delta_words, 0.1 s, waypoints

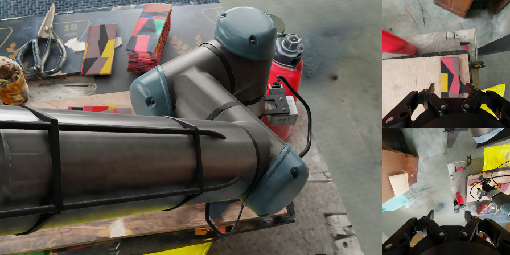R 370 301 377, 0 87 49, -100 -1 1, 87. L 67 673 443, -1 100 0, 8 0 -100, 88. Camera 716, 0 78 63, 100 0 0

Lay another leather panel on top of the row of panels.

R open 1 L down 10 away 1 tipaway 0
